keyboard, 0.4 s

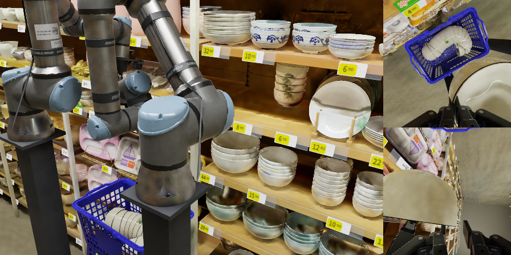R -332 414 1261, -56 45 70, -72 15 -67, 30. L -310 429 1363, -12 97 -21, 39 -15 -91, 4. Camera 485, 0 38 93, 100 0 0

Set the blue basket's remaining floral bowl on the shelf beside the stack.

R> a1 f3 w2 x3 L> x4
